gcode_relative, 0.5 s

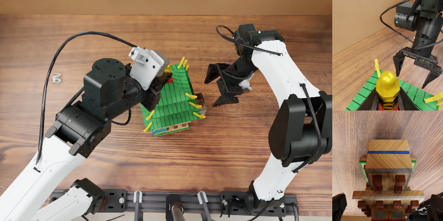R 330 -121 130, -14 48 -86, -97 -25 2, 81. L 286 27 325, 65 -66 -37, -71 -70 0, 17. Camera -7 14 837, 36 2 -93, 2 -100 -1

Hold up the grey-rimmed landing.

T1 G91 G1 X0.0 Y0.0 Z0.0 A0.0 B0.0 C0.0 S82.0
T2 G91 G1 X-3.7 Y3.9 Z5.0 A-0.6 B-0.8 C-0.3 S35.0
